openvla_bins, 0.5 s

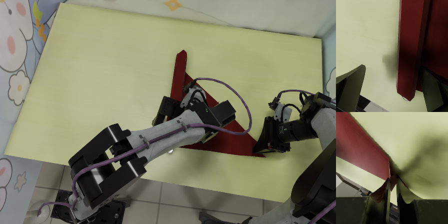R 283 117 789, -47 24 85, 87 27 41, 9. L -1 40 782, -37 -23 90, 87 26 42, 87. Camera 802, 0 -31 -95

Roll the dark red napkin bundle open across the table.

128 128 128 128 128 128 0 108 123 120 125 126 126 255
